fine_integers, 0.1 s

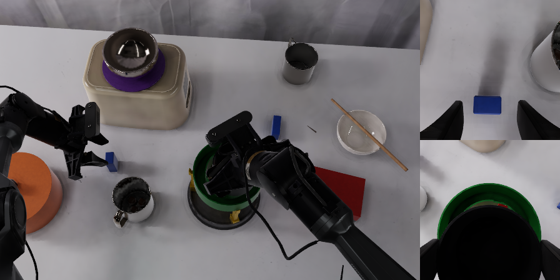R 322 -20 232, 41 28 -87, 57 -82 1, 86. L 388 273 93, 7 -51 -85, -99 -15 1, 46. Camera 5 6 981, 43 3 -90, 7 -100 0
32171,-2027,23166,-27678,-8655,-7398,8594,38779,27320,9339,20716,-17693,5739,4560

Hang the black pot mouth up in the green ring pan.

33111,-1309,23212,-27511,-8929,-7470,4533,38779,27311,9345,20718,-17711,5728,4622
